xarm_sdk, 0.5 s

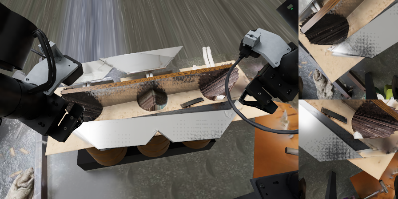R 202 -214 199, 37 11 -92, 59 -79 14, 98. L 213 219 203, 39 -11 -91, -61 -78 -17, 98. Camera -16 59 532, 55 -7 -83, -16 -99 -2
right.set_servo_cartesian([202.0, -213.5, 199.2, 171.4, -21.1, 39.8])
right.set_gripper_position(850)
left.set_servo_cartesian([212.8, 218.9, 202.5, -169.6, -21.7, -41.8])
left.set_gripper_position(850)

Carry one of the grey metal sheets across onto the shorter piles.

right.set_servo_cartesian([185.1, -175.4, 153.0, 166.7, -19.7, 54.8])
left.set_servo_cartesian([200.0, 179.5, 155.6, -163.9, -19.1, -60.6])
